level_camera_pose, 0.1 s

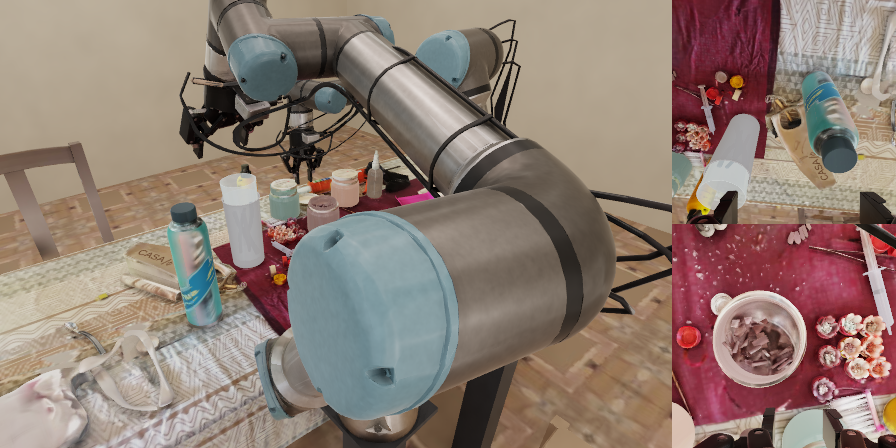R -103 525 1183, 0 100 -1, -89 0 -45, 39. L -216 262 730, -30 88 36, -74 2 -67, 87. Camera 688, 0 50 86, 100 0 0
R474631546500600499411500455039 L446566433470588536426502433087

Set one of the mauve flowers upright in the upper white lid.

R464657544500600499418500443038 L446566433470588536426502433088
